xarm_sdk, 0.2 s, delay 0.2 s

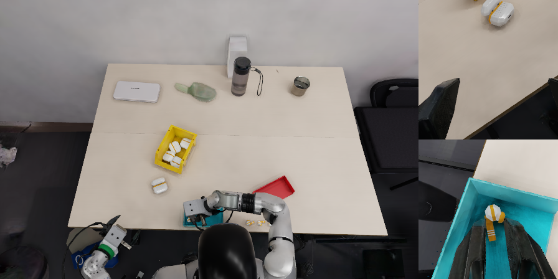R 190 96 16, -24 63 -74, 97 21 -13, 16. L 175 315 73, 75 -40 -53, -58 -78 -22, 82. Camera 49 33 998, 43 -2 -90, -6 -100 -1
right.set_servo_cartesian([189.9, 96.0, 16.3, -169.8, -41.6, 95.7])
right.set_gripper_position(171)
left.set_servo_cartesian([175.2, 314.7, 73.4, -157.2, -54.8, -55.7])
left.set_gripper_position(850)

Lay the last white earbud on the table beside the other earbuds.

right.set_servo_cartesian([188.3, 83.0, 46.2, -170.0, -41.5, 94.1])
right.set_gripper_position(7)
